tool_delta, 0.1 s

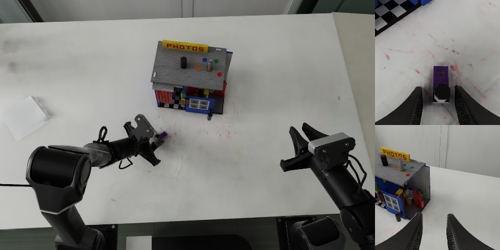R 262 653 227, -28 38 88, 95 1 30, 25. L -94 943 301, 56 71 43, 62 -1 -79, 33. Camera 957, 1 94 35, 100 -1 0

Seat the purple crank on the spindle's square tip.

R500500500500500500501 L505500502500501502501
